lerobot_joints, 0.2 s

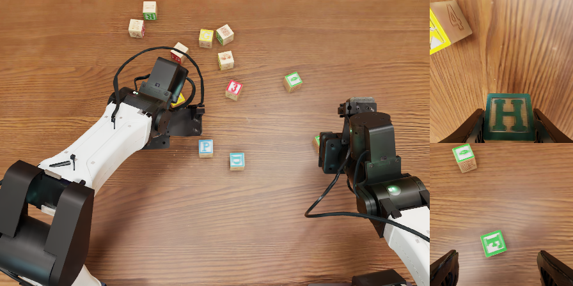R joints 10 62 34 -23 6 8, 297 -217 115, 64 0 -77, 1 -100 0, 61. L joints -23 103 64 -38 -15 65, 351 147 52, 30 13 -94, -95 -5 -31, 29. Camera 33 25 893, 31 -1 -95, -2 -100 0
{"right_j1.pos": 9.6, "right_j2.pos": 61.9, "right_j3.pos": 33.6, "right_j4.pos": -22.9, "right_j5.pos": 5.6, "right_j6.pos": 7.7, "right_grip.pos": 62, "left_j1.pos": -22.6, "left_j2.pos": 102.9, "left_j3.pos": 63.9, "left_j4.pos": -37.6, "left_j5.pos": -14.8, "left_j6.pos": 64.9, "left_grip.pos": 30}

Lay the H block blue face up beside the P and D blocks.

{"right_j1.pos": 9.6, "right_j2.pos": 61.9, "right_j3.pos": 33.6, "right_j4.pos": -22.9, "right_j5.pos": 5.6, "right_j6.pos": 7.7, "right_grip.pos": 63, "left_j1.pos": -25.0, "left_j2.pos": 94.8, "left_j3.pos": 56.2, "left_j4.pos": -31.2, "left_j5.pos": -12.0, "left_j6.pos": 50.9, "left_grip.pos": 17}
